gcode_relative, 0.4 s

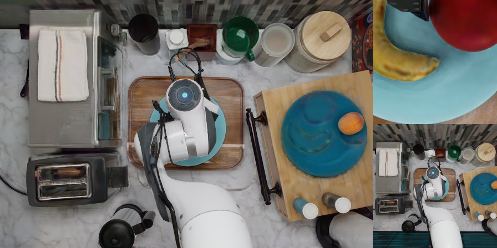R 588 59 56, 0 1 -100, 94 34 0, 83. Camera 499 49 1082, 4 0 -100, -1 -100 0

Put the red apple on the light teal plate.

G91 G1 X0.2 Y-0.2 Z-12.1 A0.0 B0.0 C0.0 S43.5
